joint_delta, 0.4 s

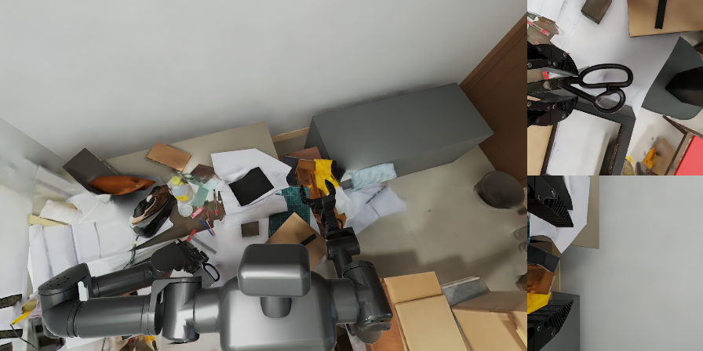R joints 18 -13 2 -108 -9 8 3, 490 -229 246, 96 15 -24, 16 -99 3, 105. L joints -2 96 -55 -146 -42 14 -55, 162 294 209, 1 0 -100, -61 80 -1, 33. Camera 28 21 1394, 41 -2 -91, -6 -100 -1

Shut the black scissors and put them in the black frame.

L520625433482641611684485
